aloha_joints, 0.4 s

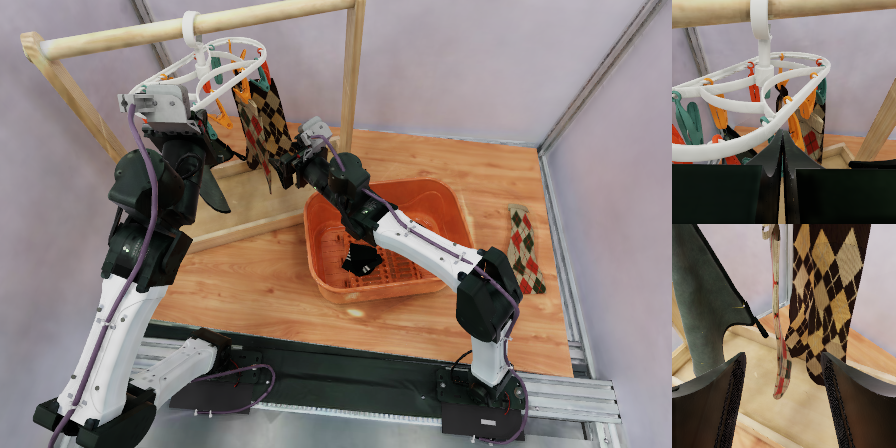R joints 51 114 96 22 1 1, 395 178 315, 65 76 6, 76 -65 -1, 61. L joints -17 56 81 -15 -20 4, 310 282 498, 99 7 15, 7 -100 0, 0. Camera -118 36 944, 49 2 -87, 8 -100 2
[-0.289, 0.980, 1.417, -0.269, -0.350, 0.069, 0.00, 0.893, 1.994, 1.670, 0.378, 0.022, 0.013, 0.71]

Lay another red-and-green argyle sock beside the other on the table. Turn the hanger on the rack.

[-0.289, 0.980, 1.417, -0.269, -0.350, 0.069, 0.00, 0.902, 2.167, 1.952, 0.292, 0.014, 0.006, 0.73]
